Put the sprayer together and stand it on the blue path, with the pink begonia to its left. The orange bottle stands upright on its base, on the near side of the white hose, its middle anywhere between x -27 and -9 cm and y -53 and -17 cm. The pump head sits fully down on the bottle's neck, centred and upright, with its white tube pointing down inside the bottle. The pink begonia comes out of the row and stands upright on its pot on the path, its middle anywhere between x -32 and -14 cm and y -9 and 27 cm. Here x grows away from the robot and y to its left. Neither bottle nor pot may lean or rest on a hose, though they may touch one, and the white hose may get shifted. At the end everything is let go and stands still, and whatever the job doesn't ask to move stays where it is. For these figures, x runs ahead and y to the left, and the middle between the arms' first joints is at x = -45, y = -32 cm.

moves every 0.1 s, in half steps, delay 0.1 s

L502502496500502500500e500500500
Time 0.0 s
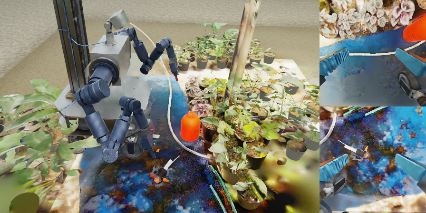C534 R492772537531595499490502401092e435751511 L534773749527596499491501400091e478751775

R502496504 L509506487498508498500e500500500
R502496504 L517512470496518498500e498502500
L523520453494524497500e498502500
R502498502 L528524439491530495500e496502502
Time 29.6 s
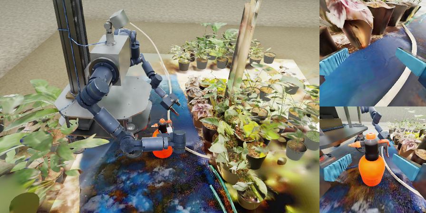C534 R508787601481535592598500521081e455750528 L541832712572555458452497413092e457752795

L488528541509492505500e495496507
L496512515e498498502
L498502504
hold
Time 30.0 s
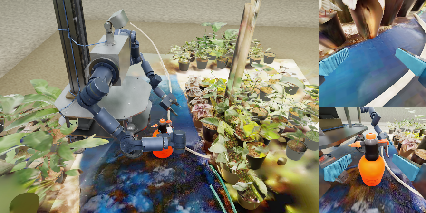C534 R508787601481535592598500521081e455750528 L539835717572558462455499411092e456751797

hold
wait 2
L508506499e505504493
L532516497502496498500e511514475
L557526492502490498500e521524451
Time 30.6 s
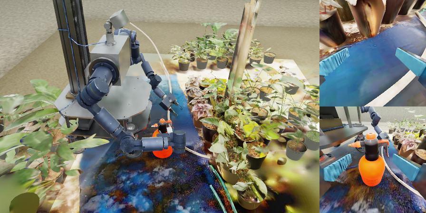C534 R508787601481535592598500521081e455750528 L541837717573559464456500410092e458753793

L574530482500488498500e529530434
L580532473500488498500e534528422
L575530466500488500500e537524418
L564524461498490502500e538516421
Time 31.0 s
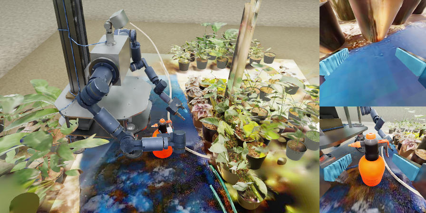C534 R508787601481535592598500521081e455750528 L557845713576559471464501407092e463758780

L546516463496492502500e531508436
L527508475e520504460
L511502491e508502483
hold
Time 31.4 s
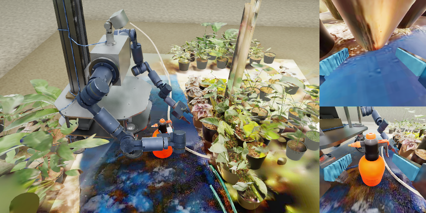C534 R508787601481535592598500521081e455750528 L563847707576559473467499406092e468759770

hold
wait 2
L510504497
L521508494
L525506491
